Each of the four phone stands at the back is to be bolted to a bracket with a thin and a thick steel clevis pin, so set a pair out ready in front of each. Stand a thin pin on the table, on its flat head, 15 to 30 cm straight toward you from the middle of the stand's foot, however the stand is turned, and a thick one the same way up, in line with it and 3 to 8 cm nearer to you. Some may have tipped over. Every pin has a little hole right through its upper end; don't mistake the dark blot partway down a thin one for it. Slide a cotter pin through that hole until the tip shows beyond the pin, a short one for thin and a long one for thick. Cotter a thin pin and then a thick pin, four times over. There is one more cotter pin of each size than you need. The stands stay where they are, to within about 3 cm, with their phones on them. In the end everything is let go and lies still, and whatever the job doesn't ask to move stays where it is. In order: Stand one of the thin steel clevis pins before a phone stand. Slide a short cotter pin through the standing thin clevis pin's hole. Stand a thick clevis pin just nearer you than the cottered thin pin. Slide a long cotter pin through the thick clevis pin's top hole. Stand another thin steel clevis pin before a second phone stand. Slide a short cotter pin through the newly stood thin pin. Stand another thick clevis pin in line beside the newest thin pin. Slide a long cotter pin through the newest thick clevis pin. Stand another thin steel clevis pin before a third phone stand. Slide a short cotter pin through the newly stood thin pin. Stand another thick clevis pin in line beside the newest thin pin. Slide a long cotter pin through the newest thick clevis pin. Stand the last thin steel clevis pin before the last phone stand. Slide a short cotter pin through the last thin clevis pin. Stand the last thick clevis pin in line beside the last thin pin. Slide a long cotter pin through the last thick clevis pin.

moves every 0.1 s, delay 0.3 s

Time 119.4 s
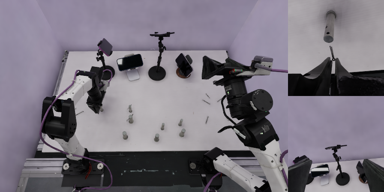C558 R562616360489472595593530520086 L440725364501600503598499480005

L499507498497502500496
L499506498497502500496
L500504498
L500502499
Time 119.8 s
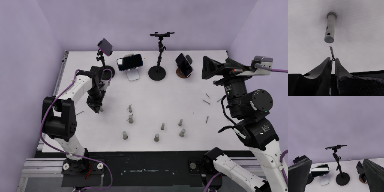C558 R562616360489472595593530520086 L440725365501600503598500479005

hold
hold
hold
L500501500
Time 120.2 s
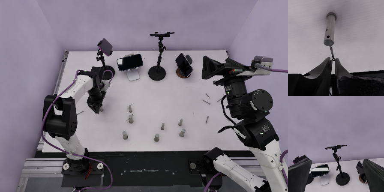C558 R562616360489472595593530520086 L439727365501600501597500478005

L499501501
hold
L499500502
L499499502
L499499502
L499499502
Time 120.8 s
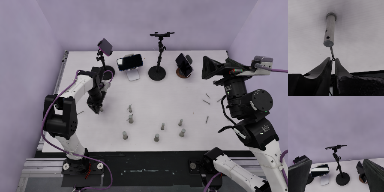C558 R562616360489472595593530520086 L439727365500600500597500477005

L499498502
L499499502
L499499502
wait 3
L499500501
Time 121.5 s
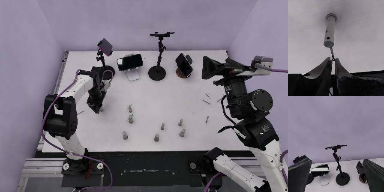C558 R562616360489472595593530520086 L439727365501600501597500477005

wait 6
L500500501
L501500502
L501500502
L500500502
hold
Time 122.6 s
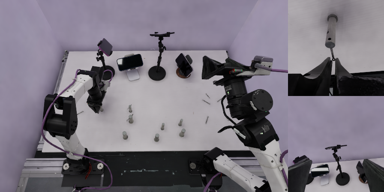C558 R562616360489472595593530520086 L439727366501600501597500477005

hold
hold
hold
hold
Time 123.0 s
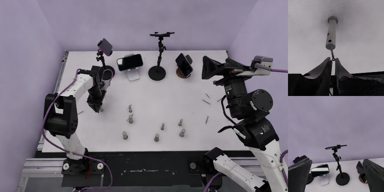C558 R562616360489472595593530520086 L439727366501600501597500477005

L500500501
L501500502
L501500503
L501500503
L501500503
L501500503
hold
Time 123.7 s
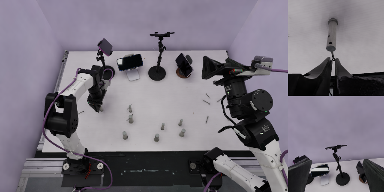C558 R562616360489472595593530520086 L439727368501600501597500477005

hold
hold
hold
hold
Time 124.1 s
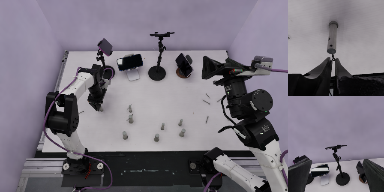C558 R562616360489472595593530520086 L440727369501600501597500477005

L500500500
L500500502
L501500503
L501500505
L501500505
L501500505
L500500503
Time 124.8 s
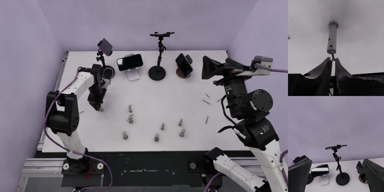C558 R562616360489472595593530520086 L440727369500600500597500477005

hold
hold
hold
L500500502
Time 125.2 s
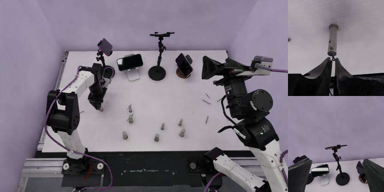C558 R562616360489472595593530520086 L440727370500600500597500477005

L501500503
L501500503
hold
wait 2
L500500500500499500538
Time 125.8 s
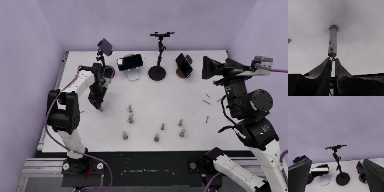C558 R562616360489472595593530520086 L440727371501600501597500477005

L500500500500499500538
L500500500500500500531
hold
hold
hold
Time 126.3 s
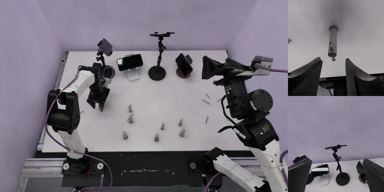C558 R562616360489472595593530520086 L440727371501600501597500477041

hold
L503490498
L505480495500502500500
L516477485500506500500
L525478474500509500500
L527481471500509500500
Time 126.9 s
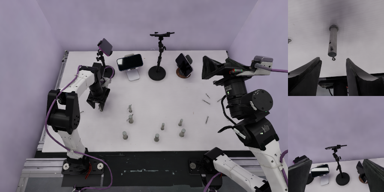C558 R562616360489472595593530520086 L440726371500600500597500477042

L529486466500510500500
L527493462499510501500
L528498458497510501500
L531499457498511501500
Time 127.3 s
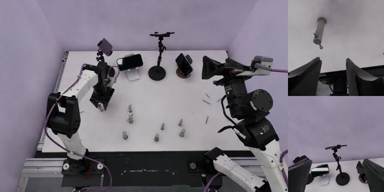C558 R562616360489472595593530520086 L447720368501600502595500468042

L532498459499511500500
L530499459499511500500
L530500460499510500500
L528501462499509501500
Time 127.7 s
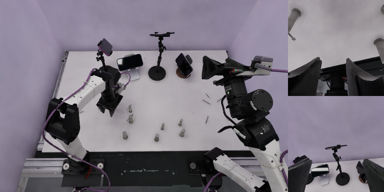C558 R562616360489472595593530520086 L457719357501600501590500456042

L524501465499508501500
L518501471499505501500
L513501475499503500500
L509501478499502500500
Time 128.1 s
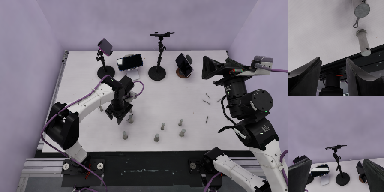C558 R562616360489472595593530520086 L468718347501600501582500443042

L507501479
L506501481500501500500
L505501483500501500500
L504500485500501500500
